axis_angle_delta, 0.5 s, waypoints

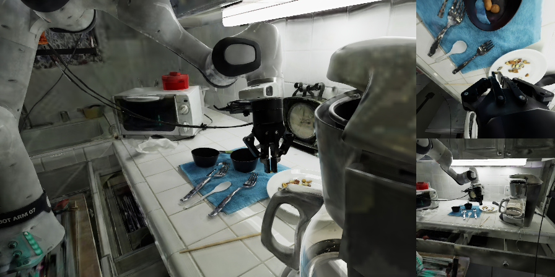R 562 -307 73, -15 -25 -96, 93 -36 -5, 15. Camera 162 -696 374, 47 81 -36, 85 -52 -7

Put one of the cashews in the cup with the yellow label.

position: -3.8 20.9 0.3; rotation: 0.77 -0.38 0.52 14.3; gripper: 0.0
